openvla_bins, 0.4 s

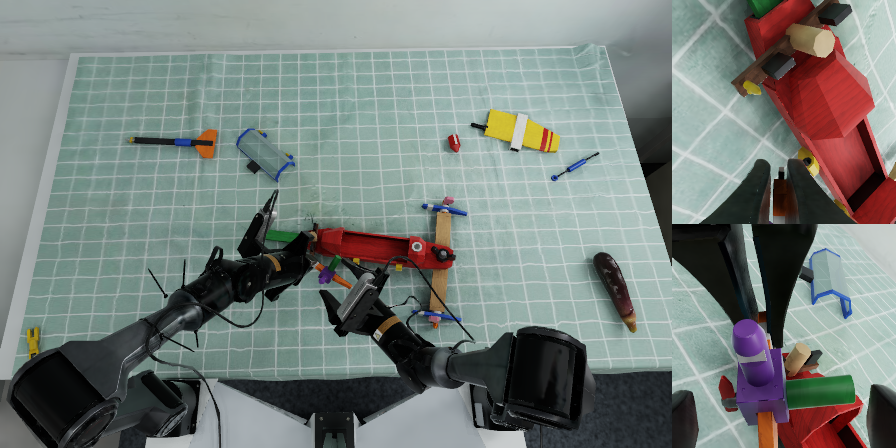R 1 102 841, -61 -57 56, 54 -81 -24, 71. L -51 72 863, 48 -5 88, 49 -81 -31, 6. Camera 928, 0 -36 -93

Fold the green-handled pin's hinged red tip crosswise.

128 128 128 128 128 128 175 128 128 128 128 128 128 0
